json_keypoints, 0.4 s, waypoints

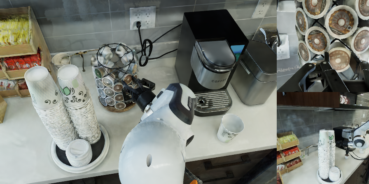R 729 8 207, 85 52 -9, -52 86 0, 40. Camera 141 -7 865, 63 -3 -78, -4 -100 0
{"arm": {"points": [626.3, -54.2, 217.6, 744.0, -17.9, 206.6, 713.1, 33.2, 206.5]}}

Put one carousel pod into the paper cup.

{"arm": {"points": [617.3, -53.7, 222.7, 734.9, -16.9, 211.9, 703.8, 34.0, 211.6]}}
